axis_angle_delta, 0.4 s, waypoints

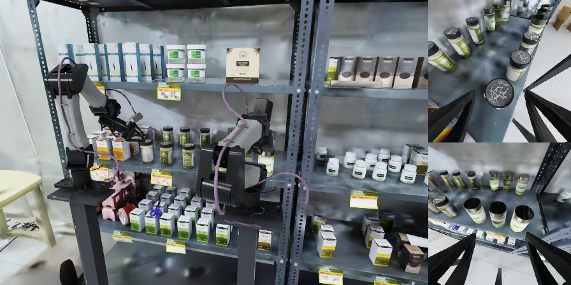R 206 -289 179, 86 20 -48, 22 -98 0, 80. L 323 231 127, 42 -73 -55, -87 -49 -1, 77. Camera -730 -366 477, 93 22 -31, 23 -97 0

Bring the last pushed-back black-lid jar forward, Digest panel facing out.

right position: 0.0 0.0 0.0; rotation: -0.03 0.97 -0.25 0.1; gripper: 8.0
left position: 0.8 -0.9 -3.1; rotation: 0.38 0.89 0.24 1.3; gripper: 6.3
